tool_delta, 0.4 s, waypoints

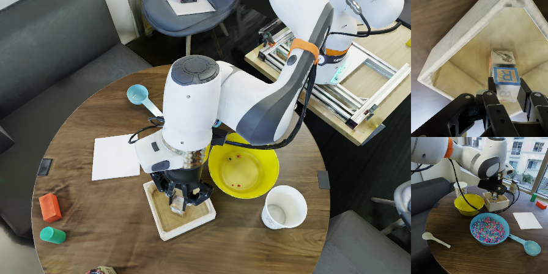R -53 612 152, -12 94 -33, 93 -1 -37, 29. Camera 677, 1 89 46, 100 -1 0

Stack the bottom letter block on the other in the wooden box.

R504499500501501499471
